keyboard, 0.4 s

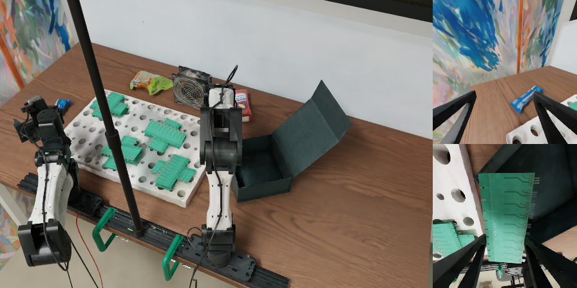R 28 935 785, 6 100 -6, 91 -8 -41, 59. L -574 843 869, -71 6 70, 70 6 71, 91. Camera 1050, 1 75 67, 100 -1 0

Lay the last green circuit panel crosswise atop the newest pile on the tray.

R> a25 f1 s2 q16 j2 x11
